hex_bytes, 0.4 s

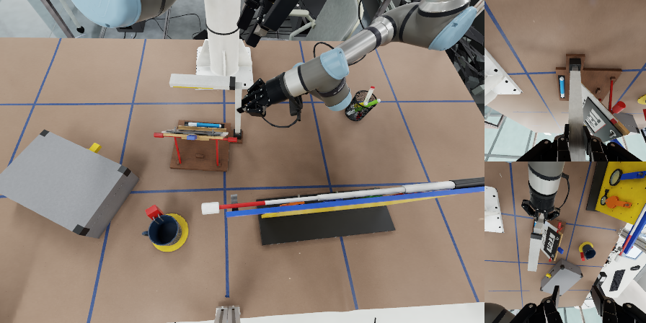R 23 278 387, -44 86 -25, 26 -15 -95, 58. L 26 603 473, -77 64 3, -4 0 -100, 27. Camera 804, 4 91 41, 100 -5 0

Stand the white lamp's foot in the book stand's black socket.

800800800800800800569837801837800800800FF4
